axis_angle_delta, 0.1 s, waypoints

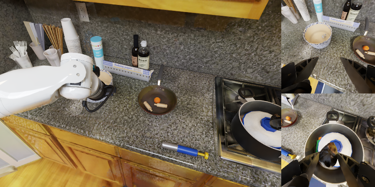R 506 -424 183, 47 15 -87, 30 -95 0, 42. L 514 248 168, 56 13 -82, 21 -98 -1, 65. Camera 87 -15 668, 68 15 -72, 21 -98 0

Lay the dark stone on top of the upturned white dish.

right position: 0.0 -1.3 0.1; rotation: -0.80 -0.18 0.58 0.5; gripper: 0.0
left position: 0.0 0.0 0.0; rotation: 0.20 -0.85 -0.48 0.7; gripper: 6.5
